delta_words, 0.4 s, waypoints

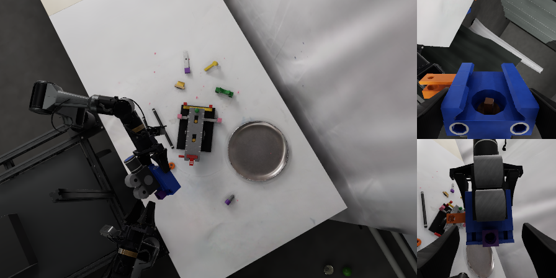R -197 1051 -36, 27 20 94, 62 -79 -1, 75. L -160 1078 79, 44 34 -83, 61 -79 0, 88. Camera 1442, 0 99 16, 100 0 0

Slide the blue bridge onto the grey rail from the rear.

R right 15 down 10 away 52 ccw 1 tipright 1 open 1 L right 0 close 14
